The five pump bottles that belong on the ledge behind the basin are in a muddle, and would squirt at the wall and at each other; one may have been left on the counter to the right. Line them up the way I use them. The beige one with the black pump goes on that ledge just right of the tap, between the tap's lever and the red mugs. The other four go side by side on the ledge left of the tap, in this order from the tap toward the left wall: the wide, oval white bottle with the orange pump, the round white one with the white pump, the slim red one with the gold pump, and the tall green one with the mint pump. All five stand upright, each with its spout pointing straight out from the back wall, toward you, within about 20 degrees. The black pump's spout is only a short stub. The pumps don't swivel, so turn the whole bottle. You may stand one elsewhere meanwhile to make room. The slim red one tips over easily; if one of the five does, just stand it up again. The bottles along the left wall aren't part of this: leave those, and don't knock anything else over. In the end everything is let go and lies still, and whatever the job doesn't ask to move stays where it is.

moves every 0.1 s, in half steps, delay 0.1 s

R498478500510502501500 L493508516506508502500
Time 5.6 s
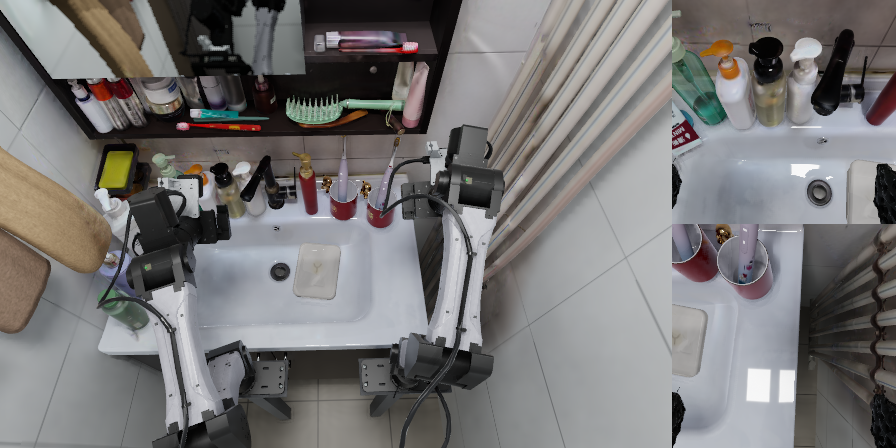C557 R546659362500587549600498504094 L429662362499557582600500501094

R498454500522502499500 L486516529512516503500
R496430502532504500500 L479530551518526503488
R496408502542506501500 L478530565524536505488
R496410504542506501500 L488516563524536507493
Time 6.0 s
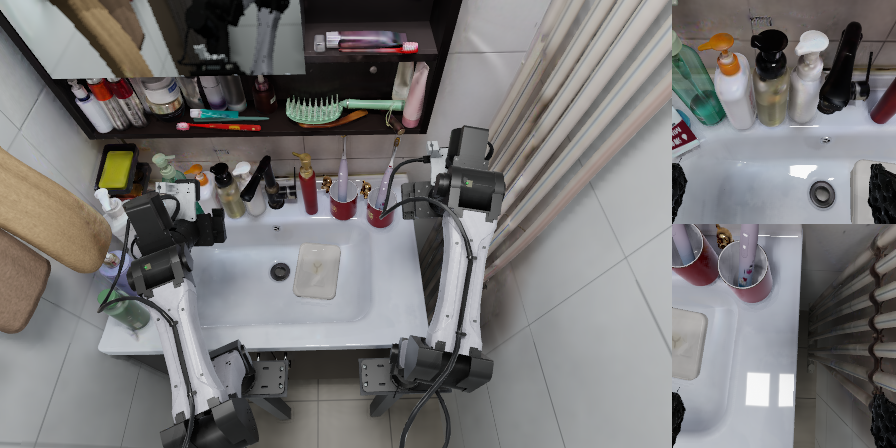C557 R546656362501584554600497503094 L425669366504556583600498496083

R494404506544506501500 L492512566528538508488
R494402506544506503500 L492508570532540508488
R494402508544504503500 L490506566532538508494
R494394506548504503500 L490516572530538508495
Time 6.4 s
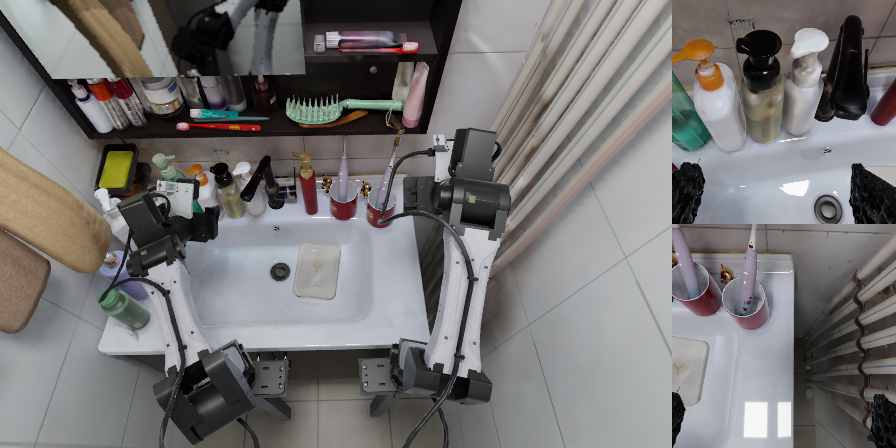C557 R546648362503577564600497500094 L422677375515553584599497484071

R490390503550504503500 L494518572530538508495
R490394503548504503500 L494512568530534508500
R490388501550504503500 L492514566530532508500
R490390499548504503500 L492510562528528508500
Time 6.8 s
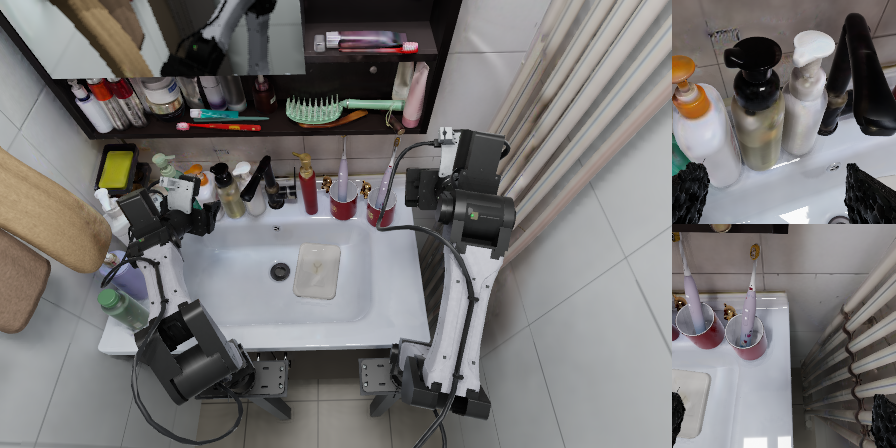C557 R546637362505564576600497496094 L420685386529546584595498468067

R490398499544504503500 L493506552526524508500
R490404497542502501500 L493502546524522505500
R494412498538502500500 L495492542524520507500
R494418498534502500500 L494490538520518505500
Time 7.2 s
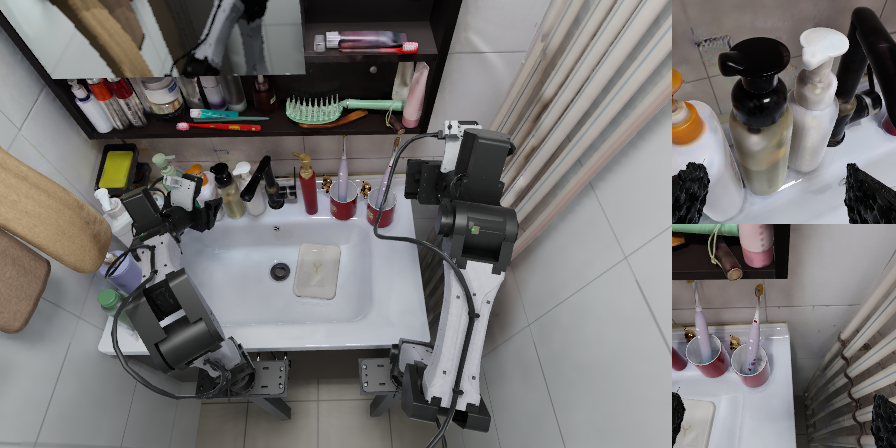C557 R545630362505556583600499495094 L419690393536542584592500461067

R494424496532502500500 L494484534520516505500
R494432496528502500500 L494474528518512507500
R496434494528504500500 L494472526518512507500
R496436494528504500500 L494474526516512505500
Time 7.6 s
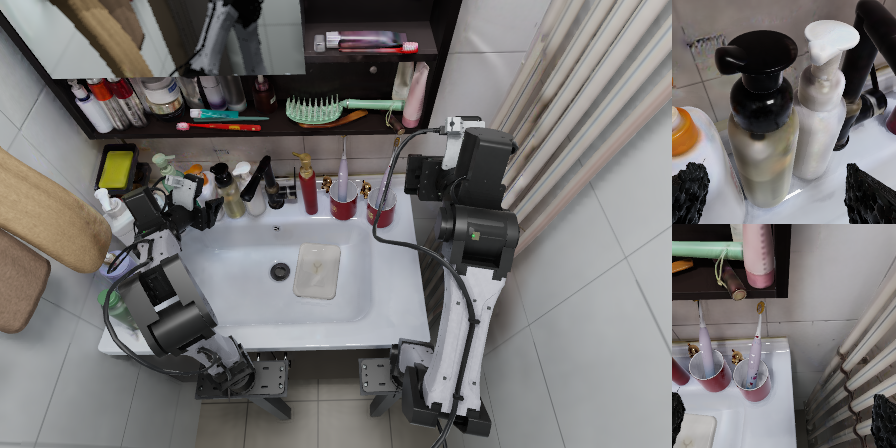C557 R545626362505551586600499494094 L419693396539539583590501457067

R498434494528504500500 L494480528516512505500
R498434492528502500500 L496486526514512503500
R498436494526502500500 L497484524514510503500
R498440494524502499500 L497478520514510505500
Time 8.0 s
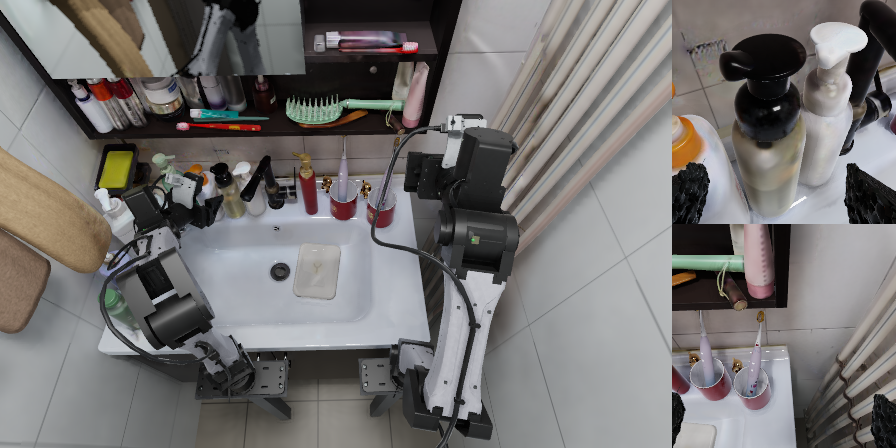C557 R545624362506548588600499493094 L418694398541538583589501455067

R498442492522502499500 L497474516514508505500
R498446494522502499500 L499472514512508505500
R498448494520502499500 L499474512512508505500
R498452494520502499500 L499476512510506505500
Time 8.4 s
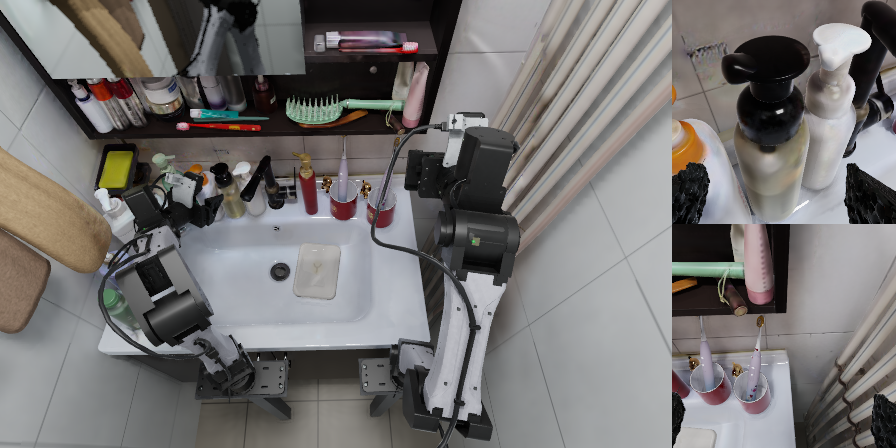C557 R545623362507546589600499493094 L418694399542537583589503454067

R496452494520500499500 L499478512510506503500
R498458494518500499500 L499482510508506502500
R498468494512500501500 L500490506506504502500
R498482498508500500500 L500496502
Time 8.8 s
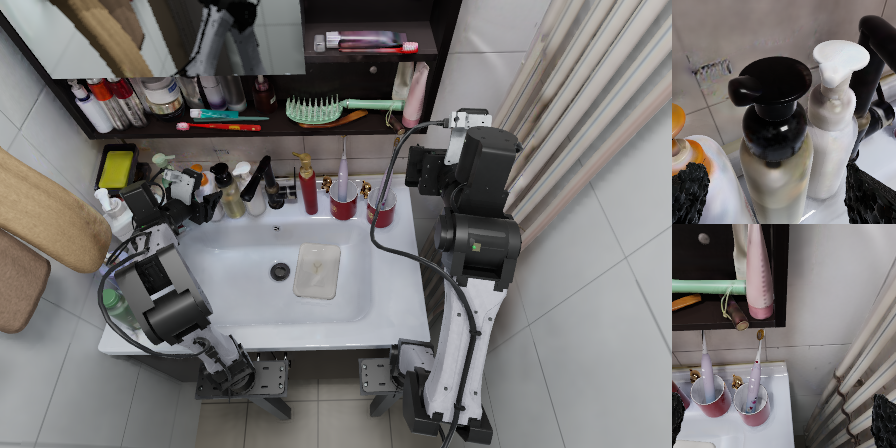C557 R544618362507540591600499493094 L418691401543534583588505452067

R500496502
R500506502
R500510502
R500512502
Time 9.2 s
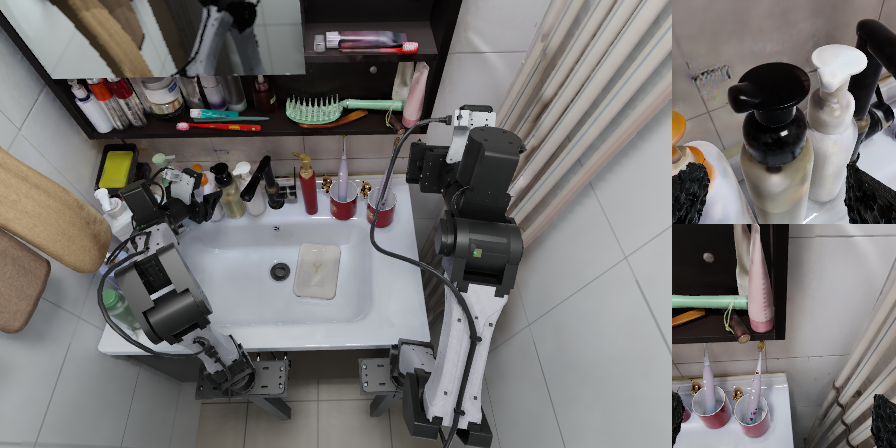C557 R544615361507536593600500492094 L418691401544533583587506451067

R500512502
R500512502
R500510502
R500506500
hold
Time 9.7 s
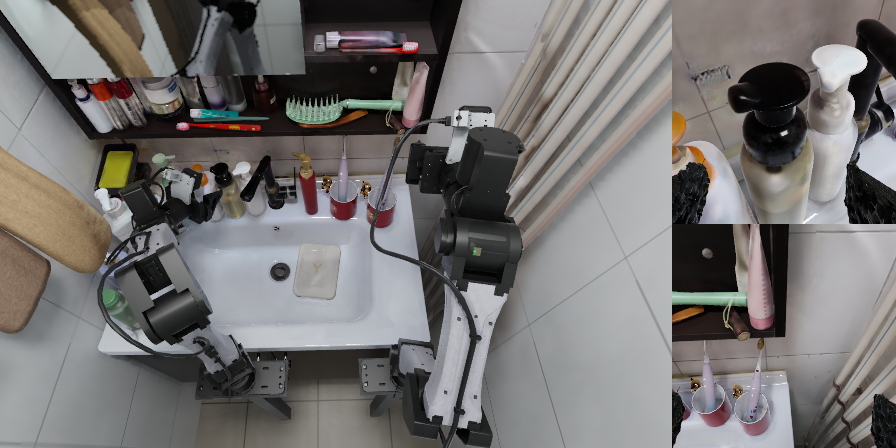C557 R544616362507537592600500492094 L418691401544533583587506451067

hold
L503506510498500500494
L509512523498500500494
L512516533
L514516539
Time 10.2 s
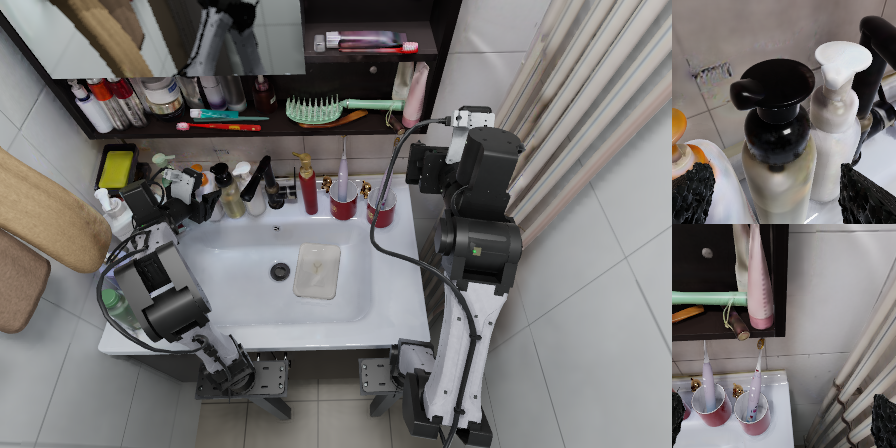C557 R544616362507537592600500492094 L418692402544534583587506451061

L518512541
L516506539
L510502531
L508502529500494498500
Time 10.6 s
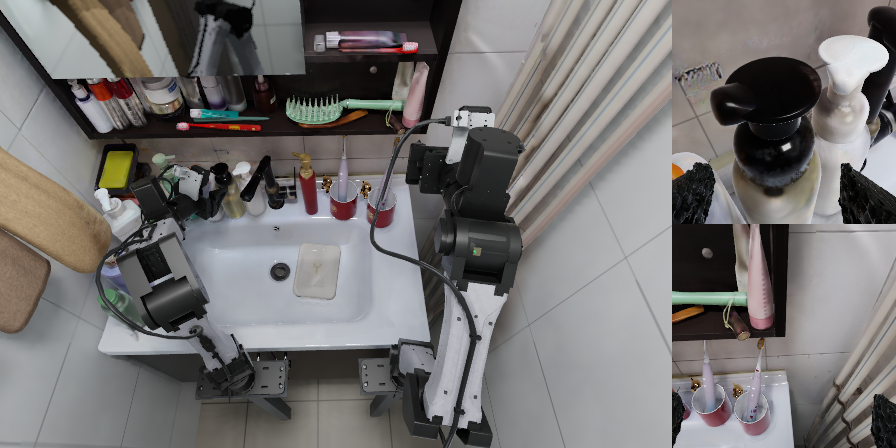C557 R544616362507537592600500492094 L420695407545534582586506450061

L506502526498494498500
L508504527
L509502525
L509502523
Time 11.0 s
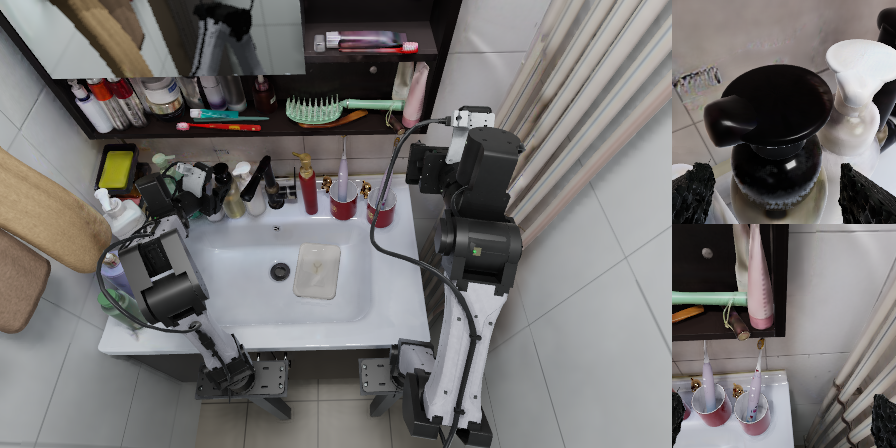C557 R544616362507537592600500492094 L422696409545534583587506450061

L509504523
L507504522
L505502518
L503500512
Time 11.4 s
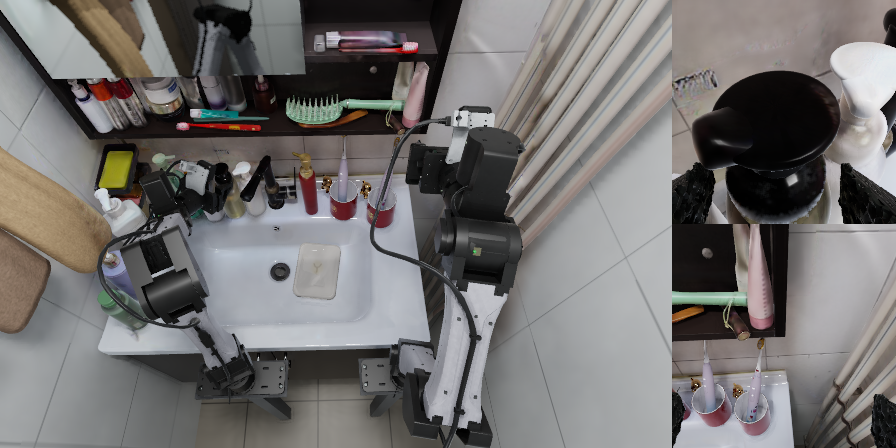C557 R544616362507537592600500492094 L423697411545534583587506450061

L503498510
L503498510
L504498508
L500498504
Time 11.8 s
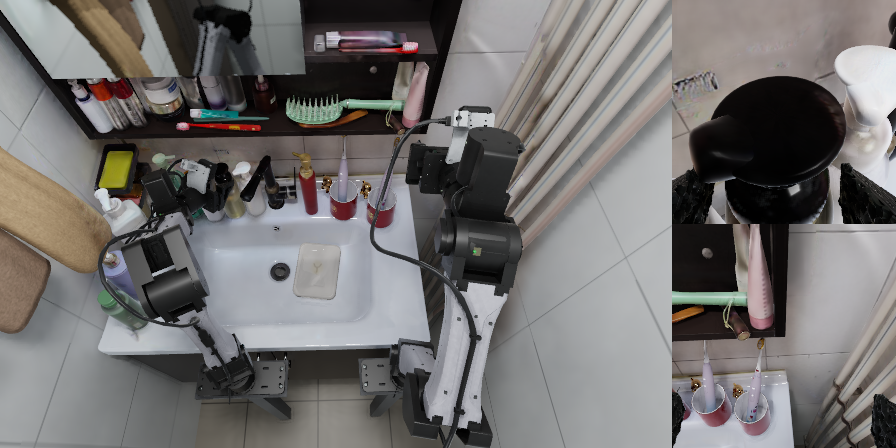C557 R544616362507537592600500492094 L423697412544534583587506451061

L498502502
hold
hold
hold
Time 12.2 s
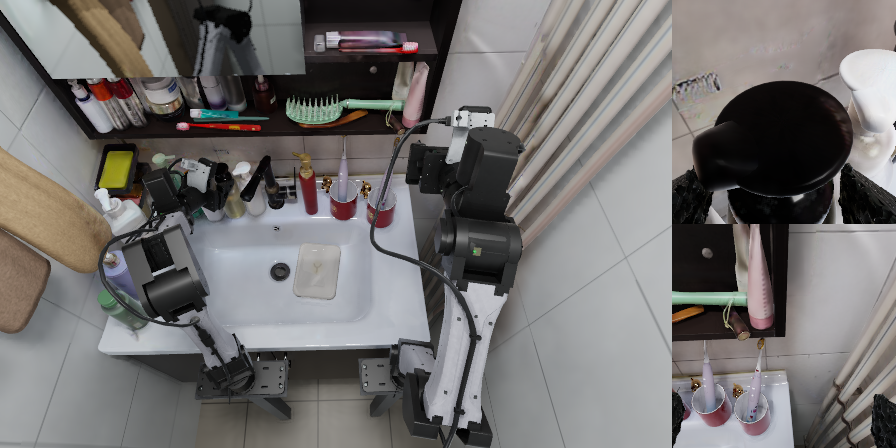C557 R544616362507537592600500492094 L423697413543535583588505452061

hold
hold
L502498500502500500472
L502498500502500500472
L500500500502500500486
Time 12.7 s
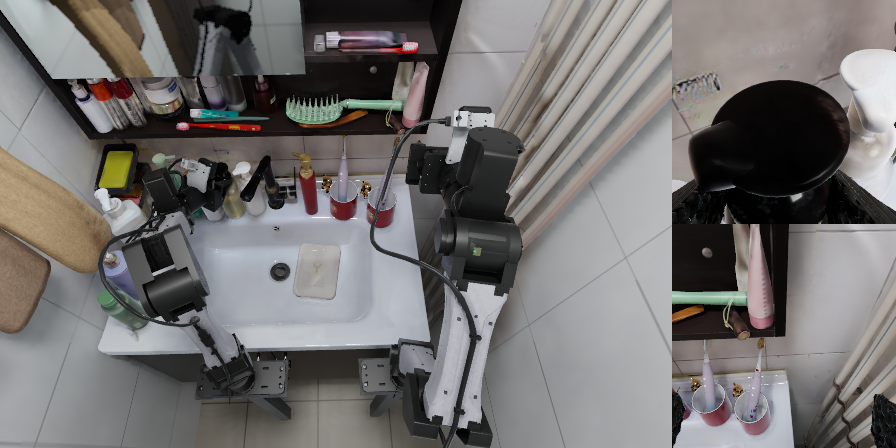C557 R544616362507538592600500492094 L423697413543534583588505452044

L502500498500500500490
L502500498500500500490
L500500498500500500490
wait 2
L502492498
L500484498502500500490
L500474498
L500464498
L500464498
L502466498
L502466498
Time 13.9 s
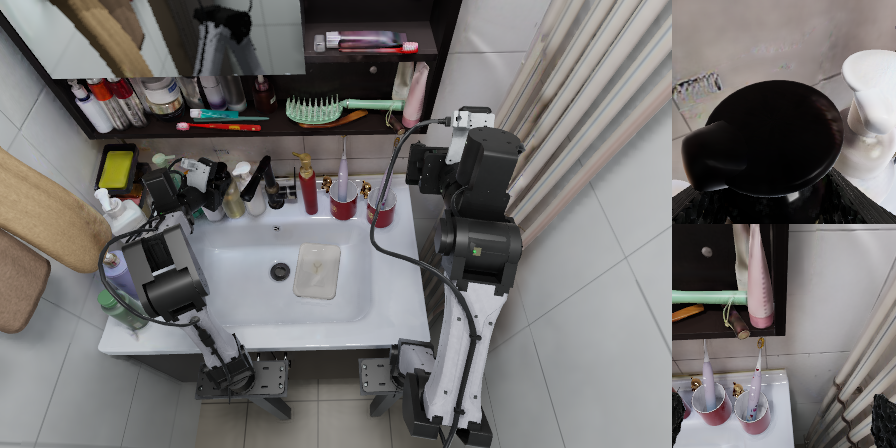C557 R544616362507538592600500492094 L423697413543535583588505452044

L502466498
L502466498
L502466498
L502466498
L502468498506502502490
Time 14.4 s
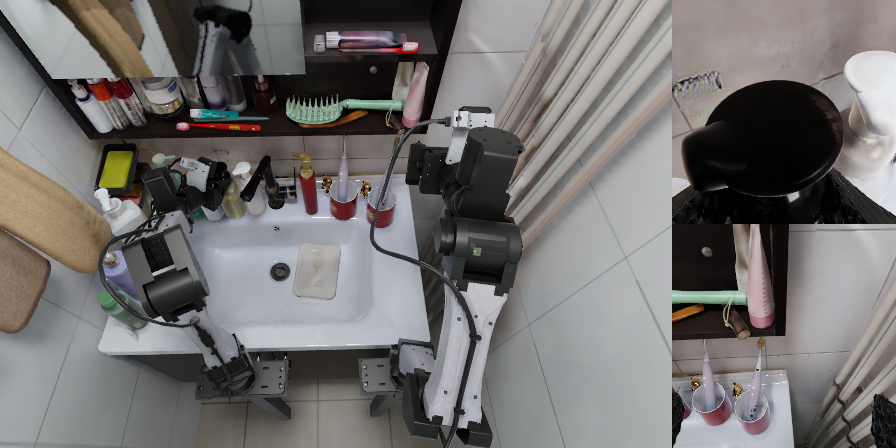C557 R544616362507538592600500492094 L423697413543536583588503453044

L502468500508502504490
L502474502508502504490
L502484502506502502490
L502496502
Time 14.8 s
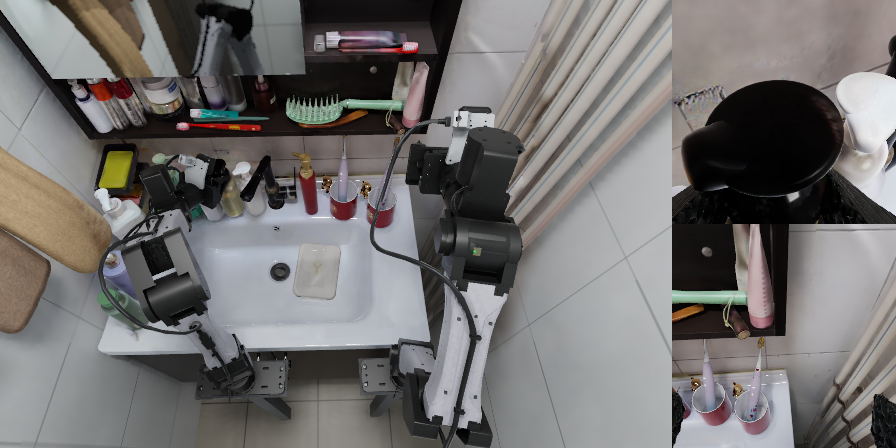C557 R544616362507538592600500492094 L423693413543535583588505453044

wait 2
L504500492
L505500482
L508500474
L510504465
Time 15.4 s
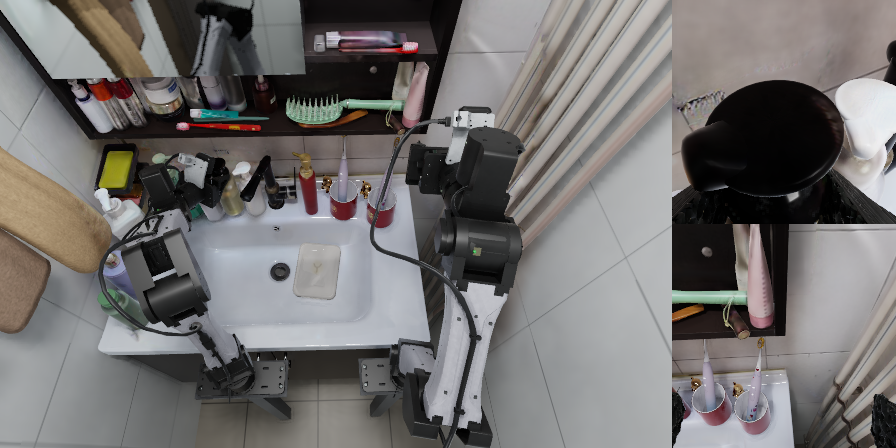C557 R544616362507538592600500492094 L423692412542534584588506453044

L508512458
L506516458
L505518458498500500490
L505516456
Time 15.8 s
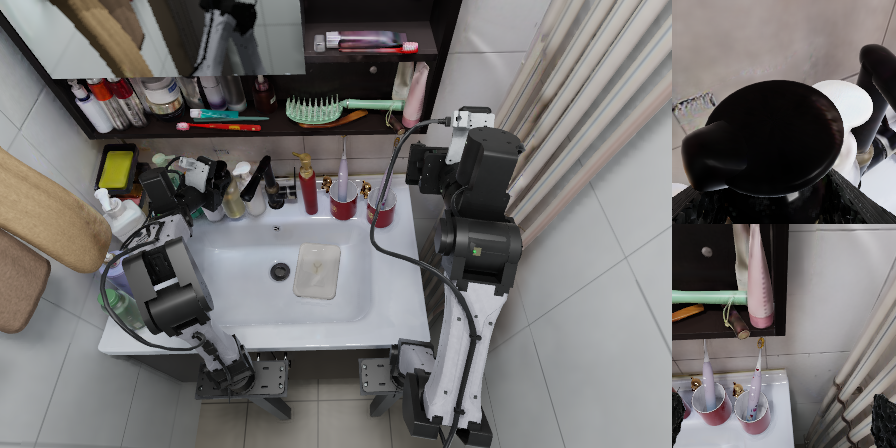C557 R544616362507538592600500492094 L425690408543534584588506453044

L501516450
L497516444498498500490
L494518430
L497520418494496498490
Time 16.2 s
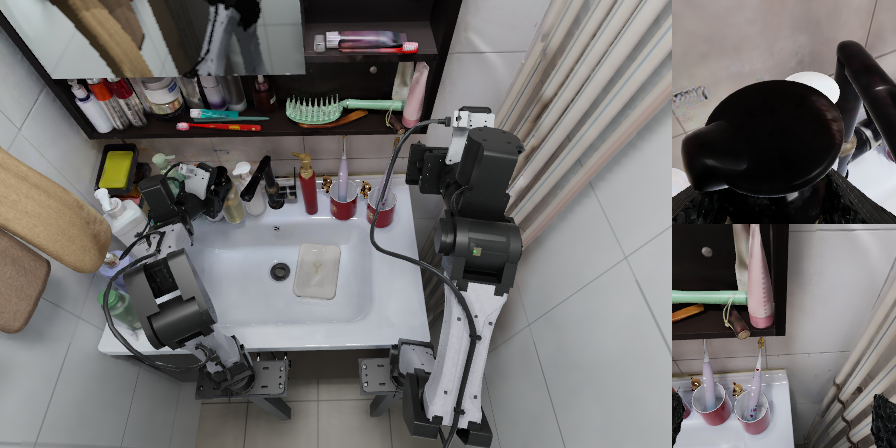C557 R544616362507538592600500492094 L426689402542533584588507453044

L505520408494496498490
L516522403492496496490
L529524410492496496490
L537528418490494493490
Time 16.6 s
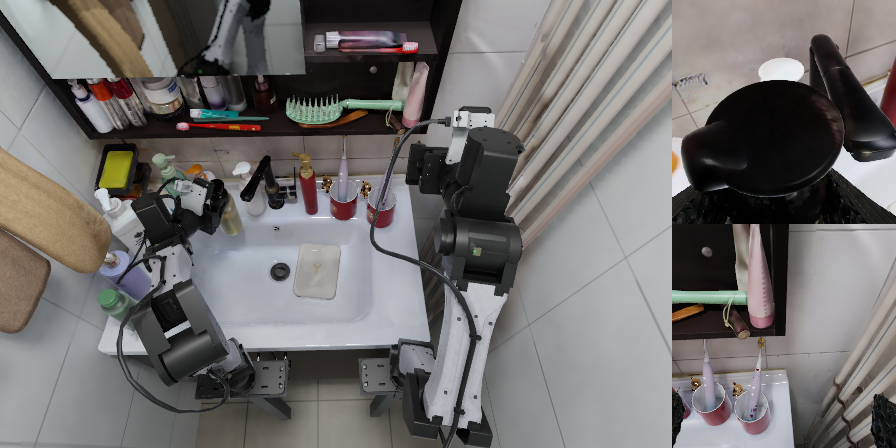C557 R544616362507538592600500492094 L427686389539532587590509456044

L552530431490490493490
L562532442488486493490
L571530460488484493490
L572528474487480491490
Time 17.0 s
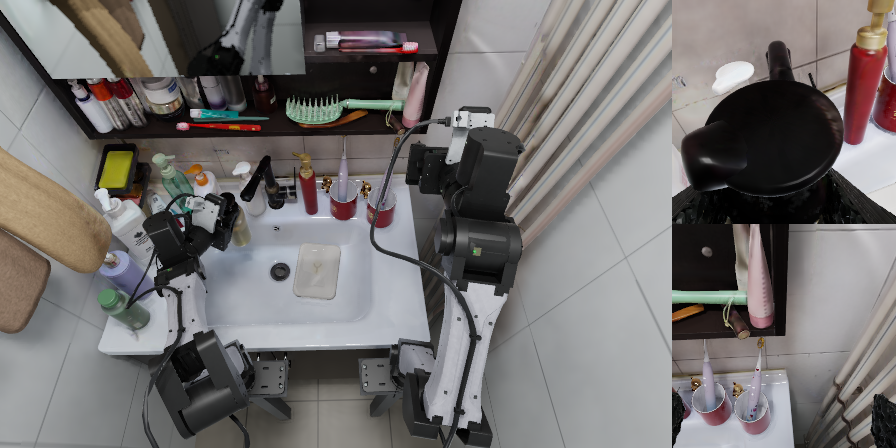C557 R544616362507538592600500492094 L437683379538529588590512458044

L553532487487476491490
L546536495485472491490
L542536501487468491490
L542534505486468493490
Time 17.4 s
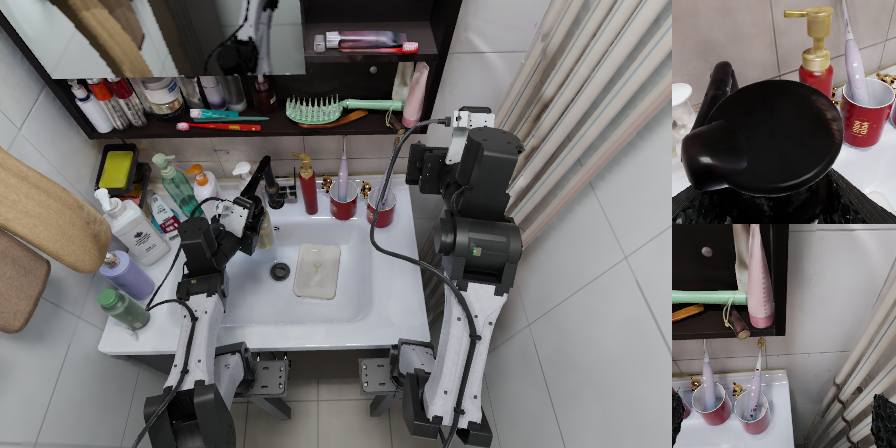C557 R544616362507538592600500492094 L453681375538528588590511458044

L542530505488466493490
L538526508490464495490
L533524510492462496490
L533522512494460496490
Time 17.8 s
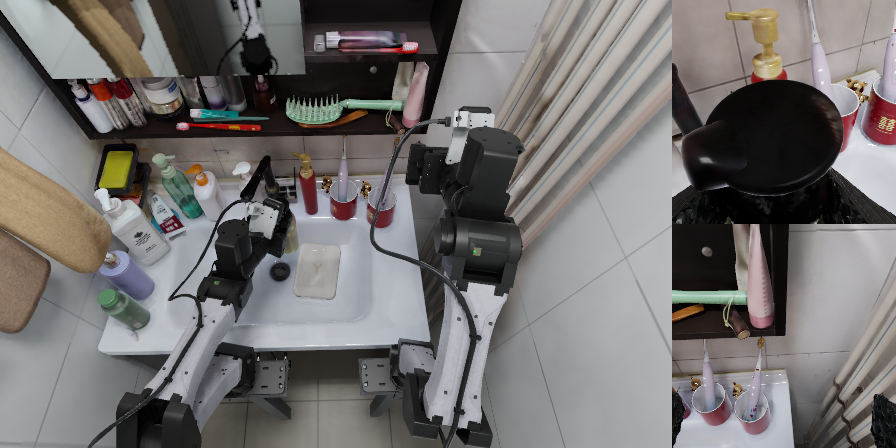C557 R544616362507538592600500492094 L468682373537530588591507459044

L535522518494460498490
L537512522498460498490
L538496530504460496490
L542482537510458493490
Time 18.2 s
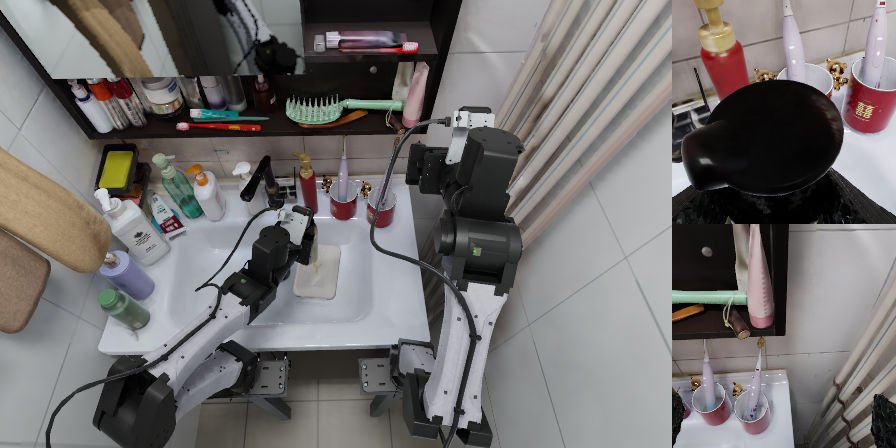C557 R544616362507538592600500492094 L481689371531539587593506464044

L544480539512460493490
L548482539512460493490
L550484539510462493490
L550484539510462493490
